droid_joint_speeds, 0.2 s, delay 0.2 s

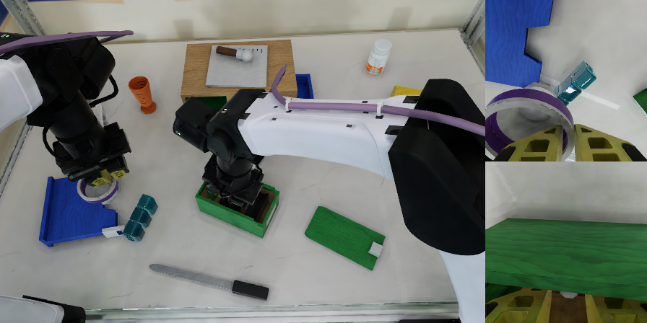R joints 55 124 97 -55 -1 82, 253 63 38, 5 12 -99, -44 -89 -13, 22. L joints -11 85 71 -75 0 -35, 246 253 140, 1 0 -100, 42 -91 0, 6. Camera -41 14 619, 54 4 -84, -1 -100 -5

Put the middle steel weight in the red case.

[0.00, 0.00, 0.00, 0.00, 0.00, -0.01, 0.77, 0.00, 0.00, 0.00, 0.00, 0.00, 0.00, 1.00]
